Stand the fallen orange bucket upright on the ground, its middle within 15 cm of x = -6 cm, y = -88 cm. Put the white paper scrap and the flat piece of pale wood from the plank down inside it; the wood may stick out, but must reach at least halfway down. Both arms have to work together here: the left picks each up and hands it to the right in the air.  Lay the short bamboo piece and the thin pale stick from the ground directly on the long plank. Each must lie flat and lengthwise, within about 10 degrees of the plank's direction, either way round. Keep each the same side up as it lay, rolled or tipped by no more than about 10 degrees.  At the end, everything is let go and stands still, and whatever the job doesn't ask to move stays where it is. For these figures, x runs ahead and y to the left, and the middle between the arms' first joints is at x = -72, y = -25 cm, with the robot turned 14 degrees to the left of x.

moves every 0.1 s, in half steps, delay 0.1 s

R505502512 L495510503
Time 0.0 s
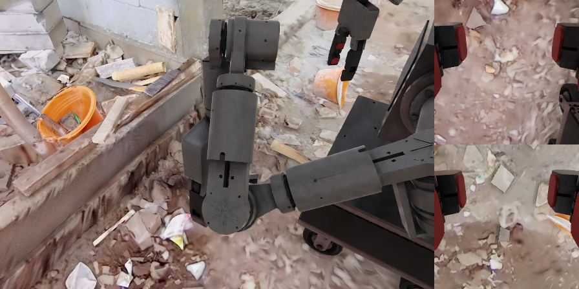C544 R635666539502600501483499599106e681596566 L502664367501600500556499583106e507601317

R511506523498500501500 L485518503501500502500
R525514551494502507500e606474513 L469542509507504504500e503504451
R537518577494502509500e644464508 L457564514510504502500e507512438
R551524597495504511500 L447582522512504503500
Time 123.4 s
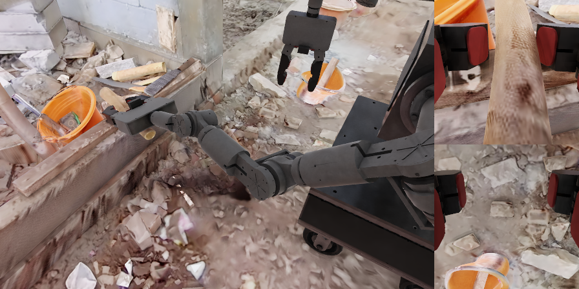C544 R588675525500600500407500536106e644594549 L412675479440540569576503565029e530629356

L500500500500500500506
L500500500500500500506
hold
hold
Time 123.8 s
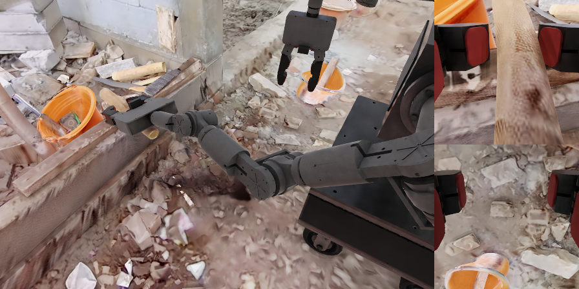C544 R588675525500600500407500536106e644594549 L412675479440540569576504565027e530629356

L500500500500500500508
hold
hold
L500500500500500500506
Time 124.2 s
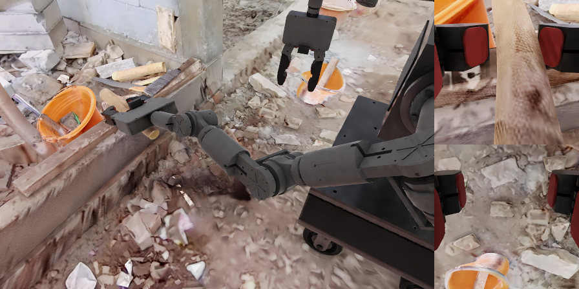C544 R588675525500600500407500536106e644594549 L412676479440540569576504565026e530629356

L500500500500500500509
hold
L500500498500500500505
L500500500500500500508
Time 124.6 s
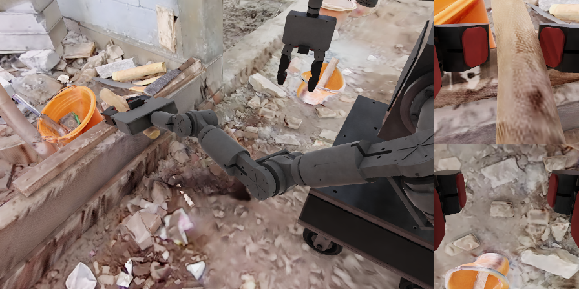C544 R588675525500600500407500536106e644594549 L412675479440540569576504565030e530629356

L500500500500500500505
L500500500500500500506
L500500500500500500508
hold
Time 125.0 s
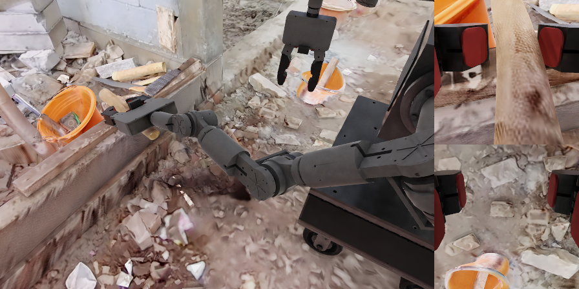C544 R588675525500600500407500536106e644594549 L412675479439540569576503565029e530629355

L500500500500500500506
L500500500500500500508
L500500500500500500505
L500500500500500500506
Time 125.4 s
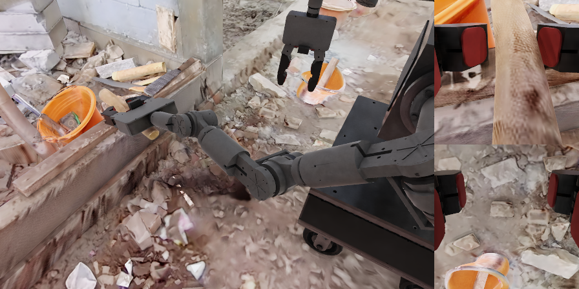C544 R588675525500600500407500536106e644594549 L412676479439540569576503565027e530629355

L500500500500500500508
L500500500500500500506
L500500500500500500507
hold
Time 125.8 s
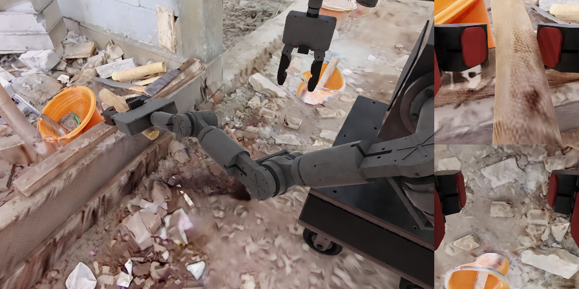C544 R588675525500600500407500536106e644594549 L412676479439540569576503565029e530629355

L500500500500500500506
L500500500500500500508
hold
hold
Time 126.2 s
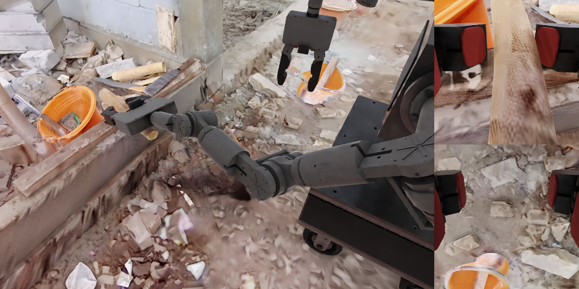C544 R588675525500600500407500536106e644594549 L412676479440540569576503565028e530629355

L500500500500500500507
hold
hold
L500500500500500500507
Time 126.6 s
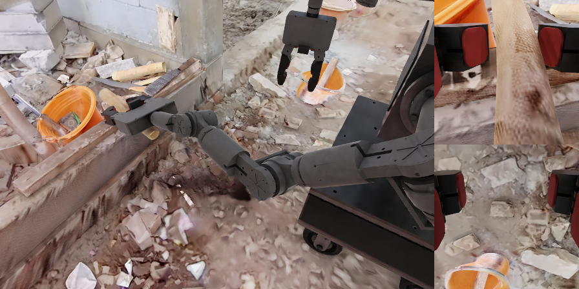C544 R588675525500600500407500536106e644594549 L412676479440540569576503565026e530629355

hold
hold
L500500500500500500506
hold
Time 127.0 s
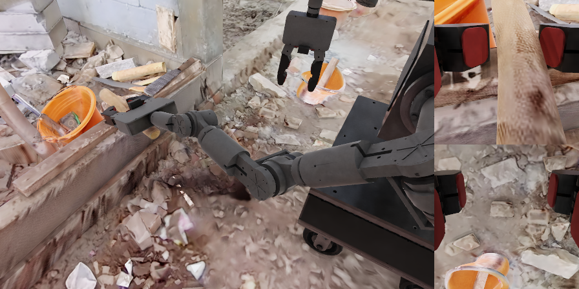C544 R588675525500600500407500536106e644594549 L412675479440540569576503565029e530629355

hold
L500498500500500500533
L500498500500500500536
L500498500500500500531
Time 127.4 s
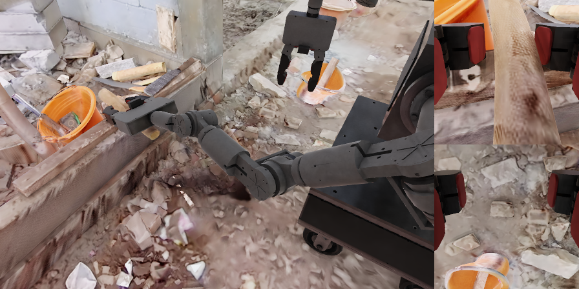C544 R588675525500600500407500536106e644594549 L412675479439540569576503565061e530629355

L500498500500500500528
L500498500500500500534
L500498500500500500524
L500498500500500500506
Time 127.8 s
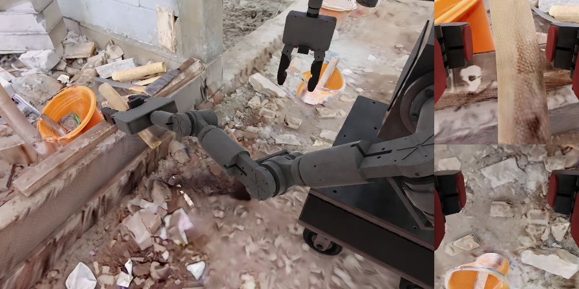C544 R588675525500600500407500536106e644594549 L412674479439540569576504565106e530629355

hold
hold
hold
hold
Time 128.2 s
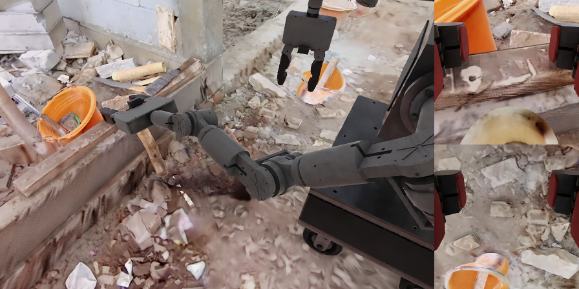C544 R588675525500600500407500536106e644594549 L412674479439540569576504565105e530629355

hold
hold
hold
hold
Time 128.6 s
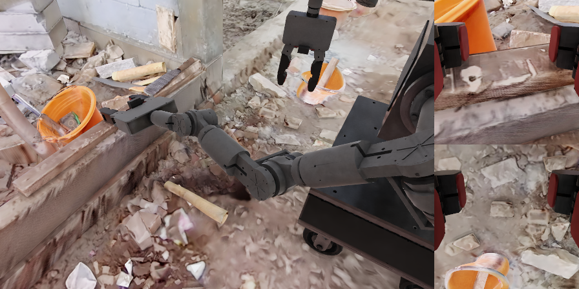C544 R588675525500600500407500536106e644594549 L412674479439540569576504565106e530629355

hold
hold
hold
hold
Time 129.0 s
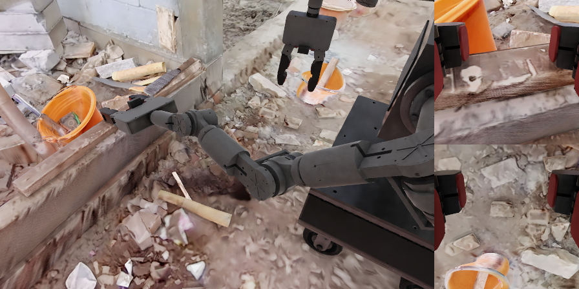C544 R588675525500600500407500536106e644594549 L412674479439540569576504565106e530629355

hold
hold
hold
hold
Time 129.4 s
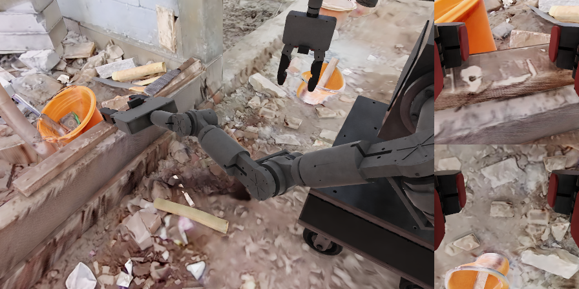C544 R588675525500600500407500536106e644594549 L412674479439540569576504565106e530629355

hold
hold
L506494491
L514488483
L531474464
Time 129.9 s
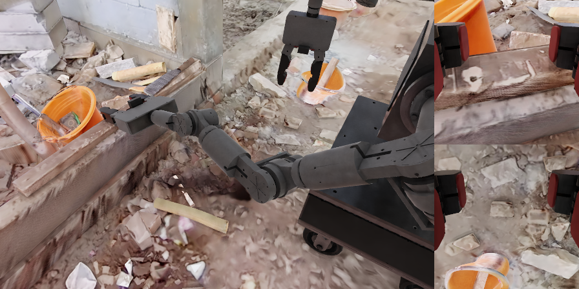C544 R588675525500600500407500536106e644594549 L413672477439540569576503565106e530632351

L546466447
L568482438483516510500
L589506431467530519500
L589534437457542525500
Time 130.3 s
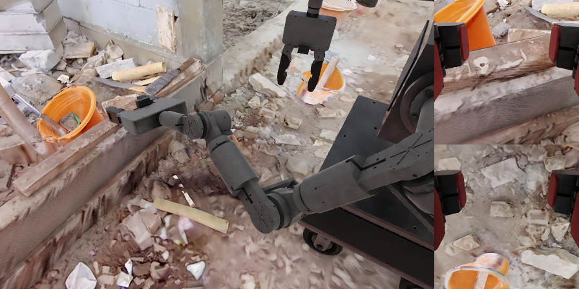C544 R588675525500600500407500536106e644594549 L425667467443542570581513558106e530638338

L584552448452548528500
L581560447450550529500
L579560447450552529500
L577564446452554528500
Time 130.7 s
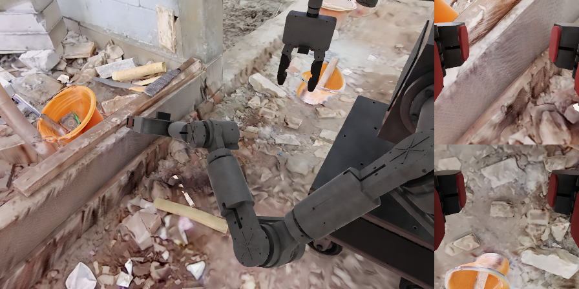C544 R588675525500600500407500536106e644594549 L446680454460559570587548509106e520629317

L575566446455554526500
L573568444455554526500
L571570443455556526500
L569568443457556525500
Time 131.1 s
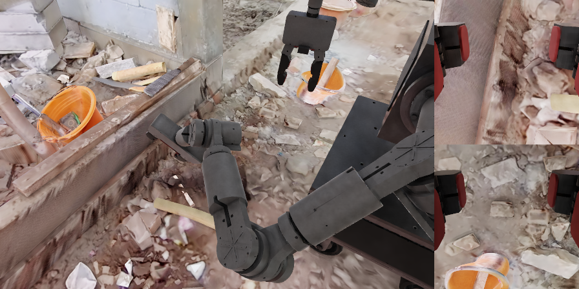C544 R588675525500600500407500536106e644594549 L462695442474576560568559456106e513618311

L569566443457556525500e497498514
L566564440458558523500e502512525
L569566436456560520500
L567560436458560521500
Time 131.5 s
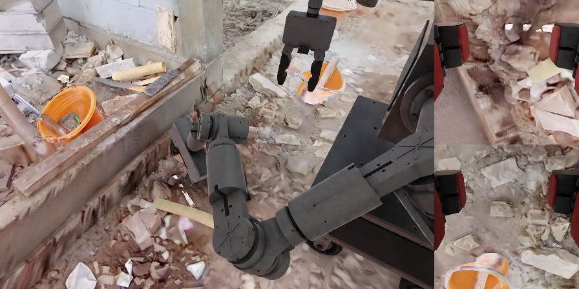C544 R588675525500600500407500536106e644594549 L477709429483589543529546416106e512616315

L564558437458560521500e504512536
L561556434458560519500e509526541
L563556433459562517500
L556548439463554516500
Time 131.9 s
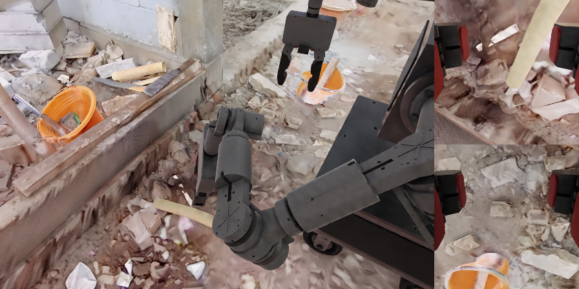C544 R588675525500600500407500536106e644594549 L491722414484597521481518403106e513618322

L548540448470548515500e528554529
L531528464481532510500e529552517
L520518478488518505500
L506508491493508502500
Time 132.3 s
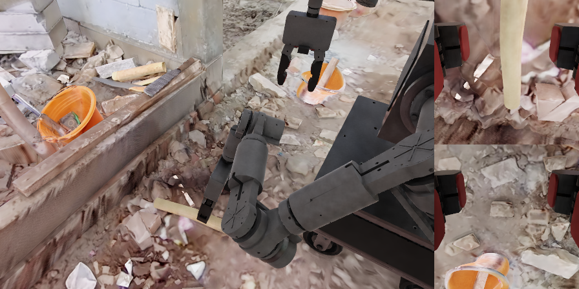C544 R588675525500600500407500536106e644594549 L498728406480597510456500410106e516625327

Le505510503
Le507510498
hold
hold
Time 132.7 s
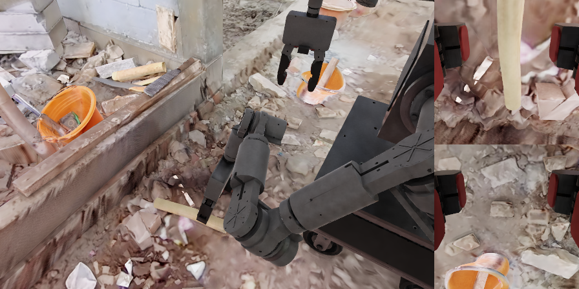C544 R588675525500600500407500536106e644594549 L499729406480598509455499411106e517626328

hold
L498514501
L495528503
L488560505e532546497
L482588508e543562500
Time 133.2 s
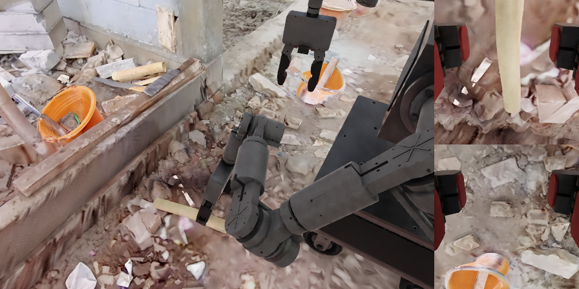C544 R588675525500600500407500536106e644594549 L496735407480598509455499411106e519629328

L484592506502502500500
L486584507
L488560505
L493538504e536536513
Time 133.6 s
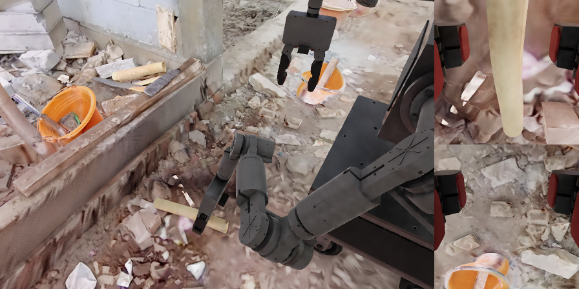C544 R588675525500600500407500536106e644594549 L494753407480598509455499411106e526638329

L497518505e531530509
L503506503
hold
hold
